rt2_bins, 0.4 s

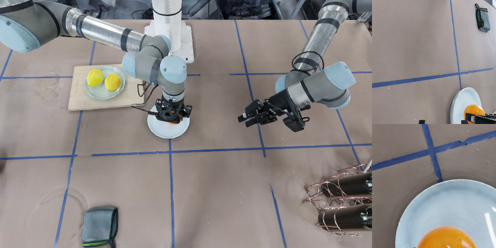R 462 12 52, 1 -1 -100, -27 -96 0, 68. L 551 267 169, 8 -67 -73, -9 -74 67, 46. Camera 853 4 825, -42 7 -91, 6 100 5

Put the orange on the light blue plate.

0 125 129 116 130 129 128 173 128 128 128 128 128 128 122
